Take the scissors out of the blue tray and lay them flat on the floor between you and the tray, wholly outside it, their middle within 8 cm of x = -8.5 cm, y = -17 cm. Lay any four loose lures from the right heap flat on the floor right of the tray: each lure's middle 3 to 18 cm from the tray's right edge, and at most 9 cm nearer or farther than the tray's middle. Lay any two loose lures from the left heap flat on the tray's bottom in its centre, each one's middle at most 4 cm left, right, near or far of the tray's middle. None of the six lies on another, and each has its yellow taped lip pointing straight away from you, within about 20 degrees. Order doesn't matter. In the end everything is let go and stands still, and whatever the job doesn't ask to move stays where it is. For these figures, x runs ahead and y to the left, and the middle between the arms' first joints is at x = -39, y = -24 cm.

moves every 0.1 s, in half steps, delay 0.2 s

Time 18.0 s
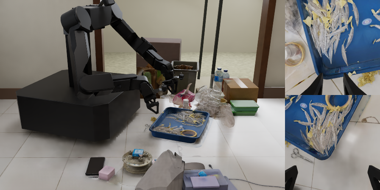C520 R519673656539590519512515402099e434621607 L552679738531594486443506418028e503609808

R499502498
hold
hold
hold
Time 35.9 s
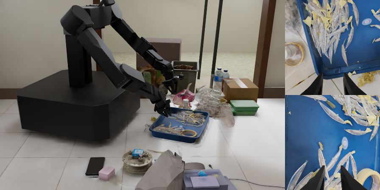C520 R542703698548585521585460467021e477616643 L552679738531594486443506418028e503609808

R460536531512544538500
R469530527513546536500
R485526510510540529500
R485530501507532528500
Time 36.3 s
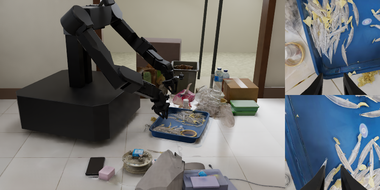C520 R535708700532594516579483441021e475619646 L552679738531594486443506418028e503609808

R482534496502518517500
R483532497500506504500
R481524503
R486516507
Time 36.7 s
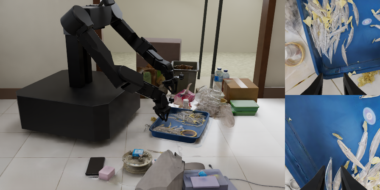C520 R535711699522596515568496426021e475620651 L552679738531594486443506418028e503609808

R493508508
R494506510
R493504513
R493504513
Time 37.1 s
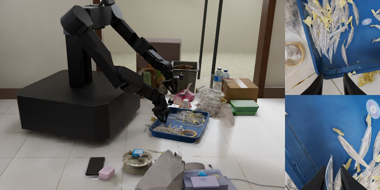C520 R533713698521597515567496426021e474621651 L552679738531594486443506418028e503609808

R493504513
R495504507
R496502502
hold
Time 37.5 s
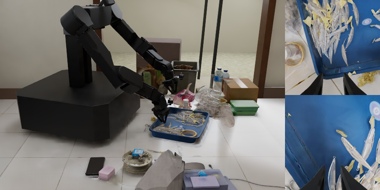C520 R533714700521597515567497426021e474621652 L552679738531594486443506418028e503609808

hold
R496508496
R494514492501500502500
R487522488
R487524488500500504500
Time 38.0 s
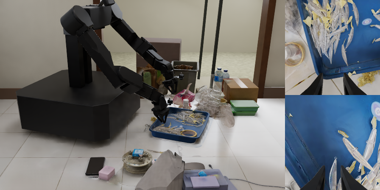C520 R532715700521596516568497427021e474621653 L552679738531594486443506418028e503609808

R487522493
R492518493
R493514495
R492512497
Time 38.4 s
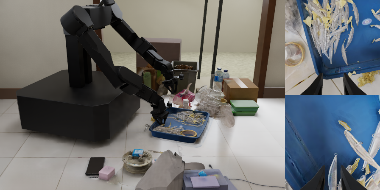C520 R531719697520597516568499426021e474622654 L552679738531594486443506418028e503609808

R496506502
R497502504
R500500504
R500500504
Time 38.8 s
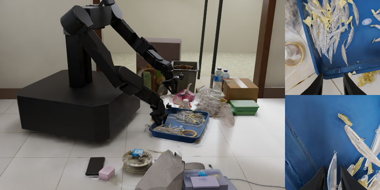C520 R530720696519597516567499426021e474622654 L552679738531594486443506418028e503609808

R500500504
R500500504
R498500505
R497500504
R497500504
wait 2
R498500501500500500485
R498500501500500500485
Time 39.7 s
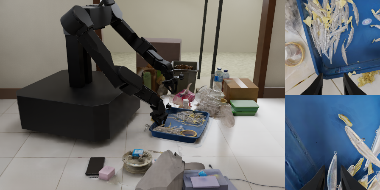C520 R530720697519597516568499426021e474622655 L552679738531594486443506418028e503609808

R502500499500500500495
hold
R503498496
hold
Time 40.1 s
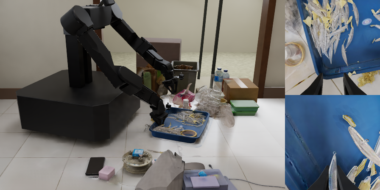C520 R529720697519597516568499427011e474622655 L552679738531594486443506418028e503609808

R504496503501502497490
R505494506503502496490
R509488513508500494490
R516484514511500490490
R522482513510500488490
R527484505510502488504
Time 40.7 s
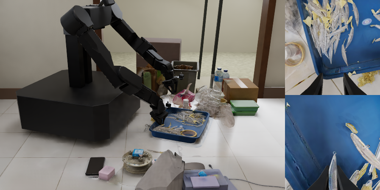C520 R530719701522596519569499427011e474622655 L552679738531594486443506418028e503609808

R521454494505504493490
R514424488
R515414495506500495490
R513422500506500495504
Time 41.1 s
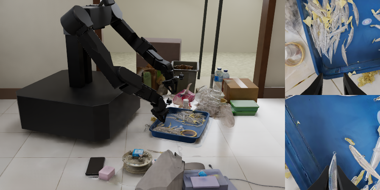C520 R533711703526594522568499427011e472622651 L552679738531594486443506418028e503609808

R513450500504500496500
R515474495504500494490
R512492483
R510496479499504498504
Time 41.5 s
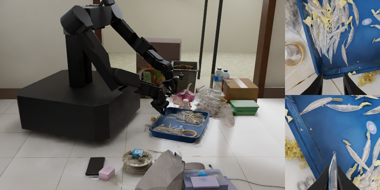C520 R533703705527593525569500428010e470622644 L552679738531594486443506418028e503609808

R510496479
R508496480499502498490
R507496483
R507494492500502500504
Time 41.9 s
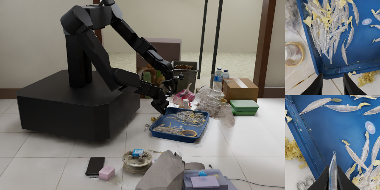C520 R533703704527593525569499427010e470622644 L552679738531594486443506418028e503609808

R506494499500500500490
R503496501
hold
hold
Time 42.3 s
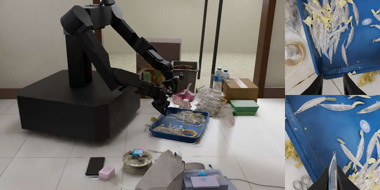C520 R534702702528593525568499427010e470622643 L552679738531594486443506418028e503609808

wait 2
R495500485497486499504
R490498471497472499500
R489498434491454496490
R487500411487440496490
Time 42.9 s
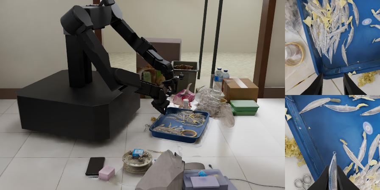C520 R533701702525592529575500434011e472619640 L552679738531594486443506418028e503609808

R484502401485438496504
R484504405484438495500
R479508403485438496490
R476510402484438499490
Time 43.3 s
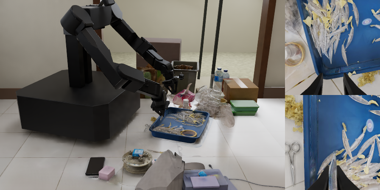C520 R530699690517593533596493471011e476611631 L552679738531594486443506418028e503609808

R480510398483440497490
R480508402485440496490
R475508401484438499490
R471506401484436499490
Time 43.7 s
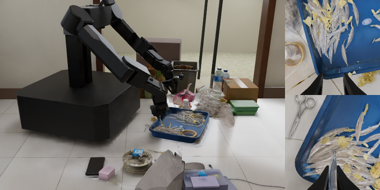C520 R526700674505595532597488520011e483599627 L552679738531594486443506418028e503609808

R473510411486436498490
R472518420487436497490
R476532443488436499490
R479540459487436500490e499522521
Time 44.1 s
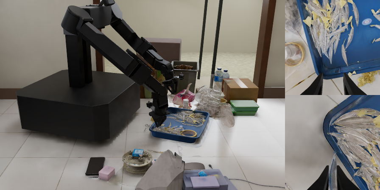C520 R522701656495597523576489564011e487592626 L552679738531594486443506418028e503609808

R494558474486444498490e495548540
R497574513497456499490
R493574517496474500490
R496558500494494501490
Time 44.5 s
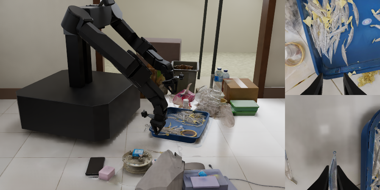C520 R520709647489599512541493591011e487595630 L552679738531594486443506418028e503609808

R505534484e481542525
R507522483493502499490e483532511
R503510505504508498490
R497508504
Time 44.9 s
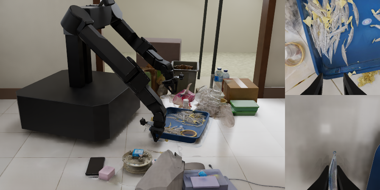C520 R519719648488599509533495594011e485605640 L552679738531594486443506418028e503609808

R498504505
R499502507
R498502505
R498502505
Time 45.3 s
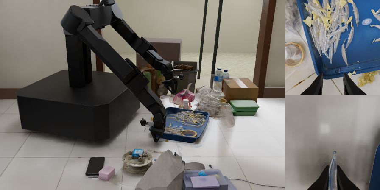C520 R519720648488599509534495594011e484606639 L552679738531594486443506418028e503609808

R497504504
R497504504
R497502504
R500500504
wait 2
R503500501500500500516
R503500501500500500516
R501500502500500500514
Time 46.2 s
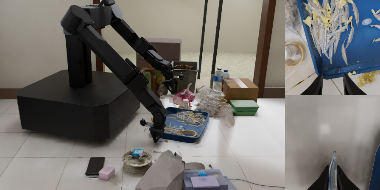C520 R519720648488599509534495594011e484607640 L552679738531594486443506418028e503609808

hold
hold
hold
hold
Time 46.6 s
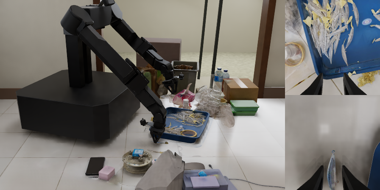C520 R519720649488599509534495594026e484607640 L552679738531594486443506418028e503609808

R499492498
R499482498
R498446501
R505412488
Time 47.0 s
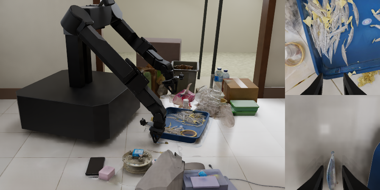C520 R518720650488599509533495594026e484605638 L552679738531594486443506418028e503609808

R510404488e495436409
R502420504e489452429
R489460519508500503500
R489486510
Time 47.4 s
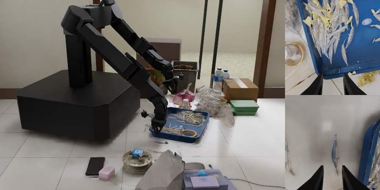C520 R521705647489599507534497594026e485596627 L552679738531594486443506418028e503609808

R496496496
R496498493
R496498493
R496498493
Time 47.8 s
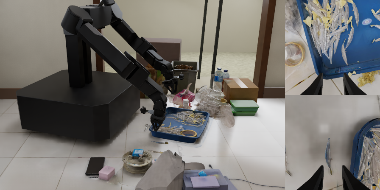C520 R519702650488599510533495594026e484594623 L552679738531594486443506418028e503609808

R498498492
R498498492
R500498491
R499498494
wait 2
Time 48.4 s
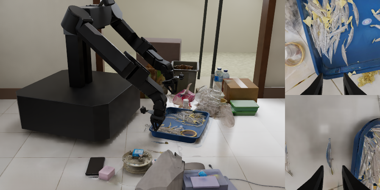C520 R519702649488599510534495594026e484593623 L552679738531594486443506418028e503609808

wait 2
R500502500502502499500e498502496
R500502504505508497500e495504494
R499504512509516496500e489506487
R498504519513522494500e482510482
R497504526518528491500e478514478
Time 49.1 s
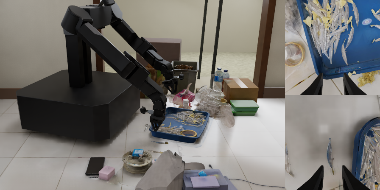C520 R519702649489599512537493593026e483593622 L552679738531594486443506418028e503609808

R491508527521534492500e471518474
R493506521521540492500e465520470
R498500519521546492500e462520468
R500494513521550492500e458520465
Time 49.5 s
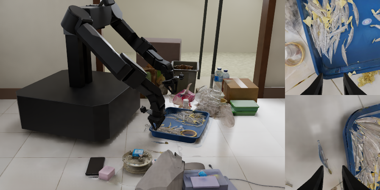C520 R520702652500597524557480580026e479595617 L552679738531594486443506418028e503609808

R500490504520554495500e453518463
R497488495516556496500e450518462
R497486486515558499500e448518463
R493484481515560504500e444516463
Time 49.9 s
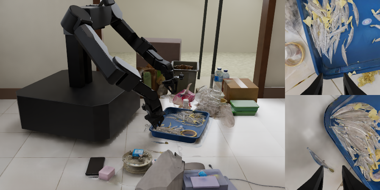C520 R521700653517593533581468549026e470598610 L552679738531594486443506418028e503609808

R490482471513560507500e442514464
R485480465511558508500e442510464
R481478462510556511500e441508467
R474478461510550515500e442506469
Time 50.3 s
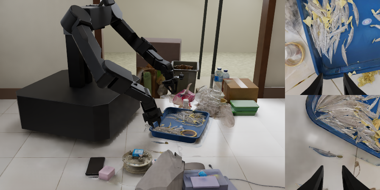C520 R520697647528591530595469505026e460600602 L552679738531594486443506418028e503609808

R471474463511548517500e443504470
R469472464510544515500e444502472
R467474465510538515500e445500476
R467474470509534518500e452500479
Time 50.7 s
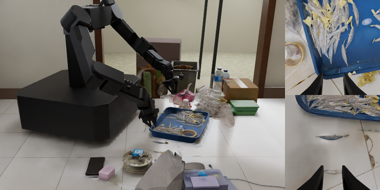C520 R513691637526593525592484463026e448600595 L552679738531594486443506418028e503609808

R470474475509530518500e458500483
R474474479509524513500e462498486
R473478482508518512500e465498488
R477482485505514511500e470498490
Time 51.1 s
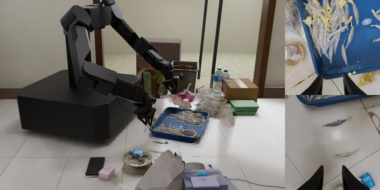C520 R508686632520595525583497445026e440599591 L552679738531594486443506418028e503609808

R484486490504510507500e479500495
R490492498504506504500e487502497
R495498503e493502499
R496502502
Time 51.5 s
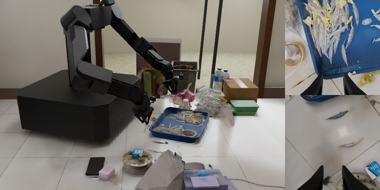C520 R504682629516595526578504437026e435599589 L552679738531594486443506418028e503609808

R498504501
R498504501
R498504501
hold
hold
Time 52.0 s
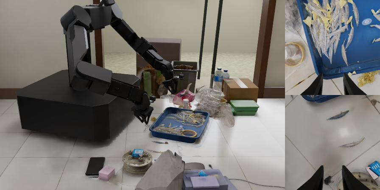C520 R504682629515595527577505437026e435599589 L552679738531594486443506418028e503609808

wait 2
L496512482500510500500
L491524464501522502500
L488542441505536502500
L491552411505548502500
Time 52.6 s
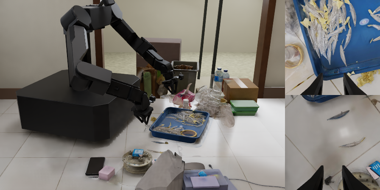C520 R503682629515595527577506437026e435599589 L550681736529594483438505422028e504610806

L490554395504550504500
L494558407507548501500
L496560415510548502500
L495560418510548502500
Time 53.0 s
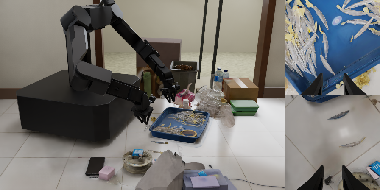C520 R503682629515595527577506437026e435599589 L547691720521595477415506447028e509612795

L498556411507548501500
L497558414510548502500
L501562426511546499496
L504562436509542500500
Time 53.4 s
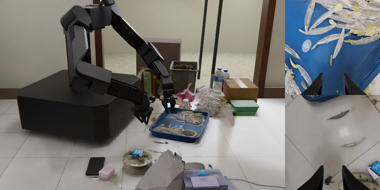C520 R503682629515595527577506437026e435599589 L542703702509596475402505483028e515613775

L513546476508520498500
L524530508509500496500
L522512522505498497500
L517506516505498497500
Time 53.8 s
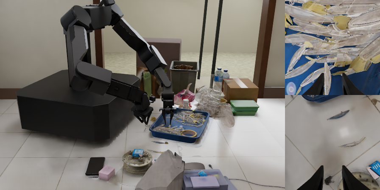C520 R503682629515595527577506437026e435599589 L539713690502597475400503507025e517613753

L509496500
L507496496
L506496495
L506496495
L508496498
L507494496
L505496497
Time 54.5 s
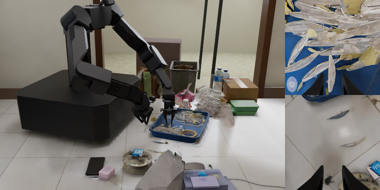C520 R503682629515595527577506437026e435599589 L541715693503597478400504506025e517613753

hold
hold
hold
L498510505
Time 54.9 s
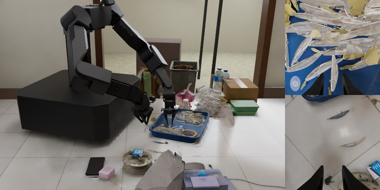C520 R503682629515595527577506437026e435599589 L542715693503597478400505506025e518613752

L499518512
L496526515
L492528515
L488524513
L489520510
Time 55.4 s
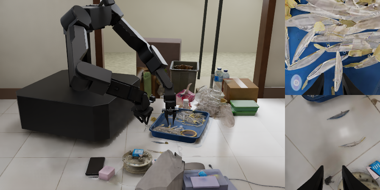C520 R503682629515595527577506437026e435599589 L544717695505597477400506506025e517613751

L487516504
L483512502
L483510502
L483510502
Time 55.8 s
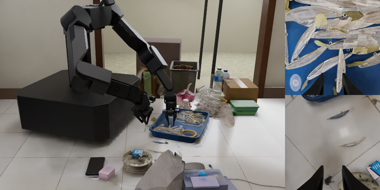C520 R503682629515595527577506437026e435599589 L545718696505597477400506506025e517613750

L483510502
L483510502
L483510502
L483510502
L485508501
L491504500
L500500500
L500500500
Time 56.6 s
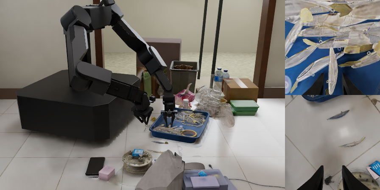C520 R503682629515595527577506437026e435599589 L542720697503598478400505506025e516614750

hold
hold
L498500501500500500481
L498500501500500500481
L504500500500498500493
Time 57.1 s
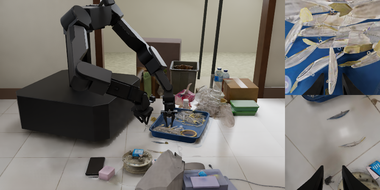C520 R503682629515595527577506437026e435599589 L541720697503598479400504507019e516614750

L506498499
L506498499
L506498499
L505490502
L506482504
L507444505
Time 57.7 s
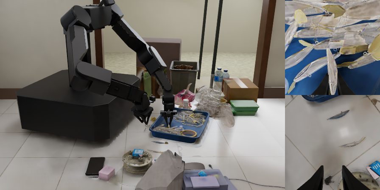C520 R503682629515595527577506437026e435599589 L541720697503598479400504507011e516614751

L513410507
L518404500490500498490
L519412488489500496490
L519438479492500497490
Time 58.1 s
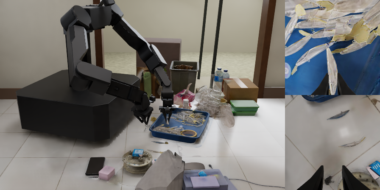C520 R503682629515595527577506437026e435599589 L539711701502599483400503507011e518612761

L523458479491500496490
L530474492494498496490
L527476496496498497490
L530478498498496496490
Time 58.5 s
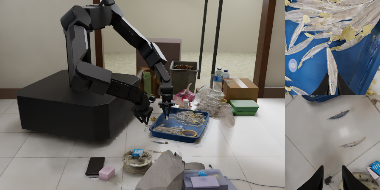C520 R503682629515595527577506437026e435599589 L537706698501598481400503509011e519611766

L530476496496496496490
L524480499496496497490
L511490504
L505498502
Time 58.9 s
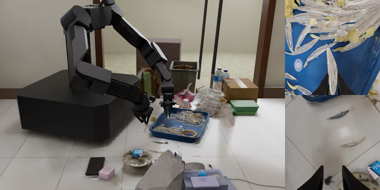C520 R503682629515595527577506437026e435599589 L540704698503598479400504508011e520610766

hold
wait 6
L479500486502504499490
L459500471502508499490
L416500439503518501490
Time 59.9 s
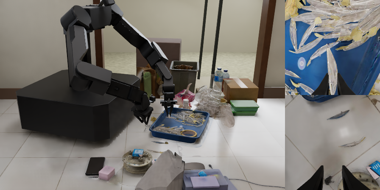C520 R503682629515595527577506437026e435599589 L541703698503598480400505507011e520610766

L386502418505522502490
L355508398503528505490
L346510398504530507490
L361510413504526504490
